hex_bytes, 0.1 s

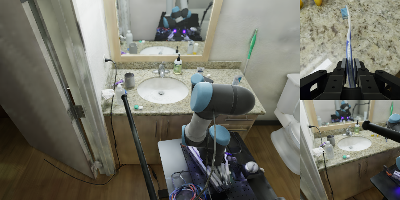R 392 915 1022, 39 82 42, 73 0 -68, 11. Camera 1015, 0 69 73, 100 -1 0

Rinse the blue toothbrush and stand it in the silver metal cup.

8067F77FE800800800FF5
